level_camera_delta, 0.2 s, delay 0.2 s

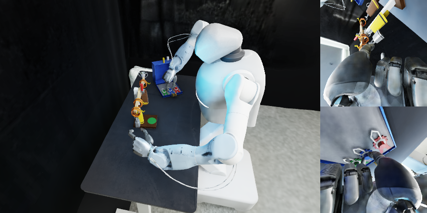R 88 948 1259, 7 98 -16, 93 0 37, 15, tips -50 -82 194, -47 -103 195, -27 -76 98, -7 -80 92, 11 -87 83. L -126 806 681, -25 18 95, -97 0 -25, 38, tips -50 73 198, -49 120 198, -22 76 100, -3 78 94, 16 85 83. Camera 973, 0 67 74, 100 0 0

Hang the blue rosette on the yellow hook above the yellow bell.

R500485500500500500485 L500500500500500500503t500500500i500500500l500500500
